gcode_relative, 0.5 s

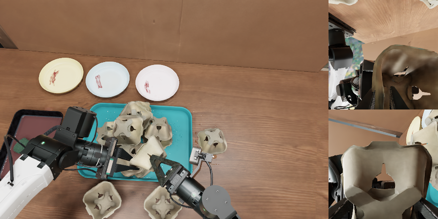R 221 -22 244, 60 79 -7, 15 -20 -97, 61. L 211 32 231, -4 -88 -47, 97 -14 19, 14. Camera 51 -42 847, 47 2 -88, 7 -100 2

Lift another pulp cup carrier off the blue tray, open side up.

T1 G91 G1 X-0.4 Y-2.1 Z0.4 A0.0 B0.0 C0.0 S27.7
T2 G91 G1 X1.3 Y-0.6 Z1.4 A0.0 B-0.3 C-0.2 S0.0
